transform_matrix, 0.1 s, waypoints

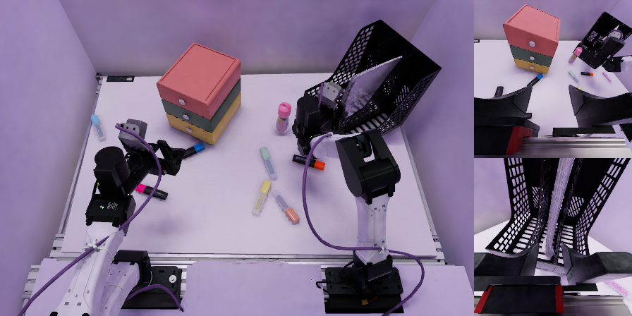R 508 -287 126, 66 -75 -5, -74 -66 15, 50. L 290 220 237, 89 -41 -19, -35 -89 28, 82. Camera -171 25 972, 50 2 -86, 1 -100 -1
right matrix: 0.146 -0.735 0.662 0.508 0.061 -0.661 -0.748 -0.287 0.987 0.149 -0.052 0.126; gripper: 0.050
left matrix: 0.288 -0.351 0.891 0.290 0.182 -0.893 -0.411 0.220 0.940 0.281 -0.193 0.237; gripper: 0.082

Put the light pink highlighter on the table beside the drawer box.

right matrix: 0.100 -0.708 0.699 0.488 0.054 -0.697 -0.715 -0.261 0.993 0.110 -0.032 0.153
left matrix: 0.287 -0.351 0.891 0.290 0.182 -0.893 -0.411 0.220 0.940 0.280 -0.193 0.238
